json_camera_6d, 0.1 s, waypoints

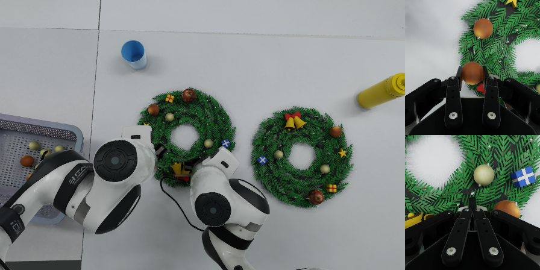R 6 73 833, -5 -21 98, 100 -5 4, 0. L -149 91 761, -2 14 99, 68 -72 12, 34. Camera 867, 1 -15 -99
{"right": {"position": [0.006, 0.073, 0.833], "rotation": [-0.044, -0.976, -0.213, 0.998, -0.053, 0.036], "gripper": 0.000}, "left": {"position": [-0.149, 0.091, 0.761], "rotation": [-0.731, -0.678, 0.081, 0.682, -0.721, 0.120], "gripper": 0.034}}

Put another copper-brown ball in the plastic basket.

{"right": {"position": [0.013, 0.076, 0.847], "rotation": [-0.037, -0.980, -0.197, 0.999, -0.041, 0.019], "gripper": 0.000}, "left": {"position": [-0.148, 0.089, 0.762], "rotation": [-0.724, -0.684, 0.090, 0.689, -0.715, 0.118], "gripper": 0.033}}
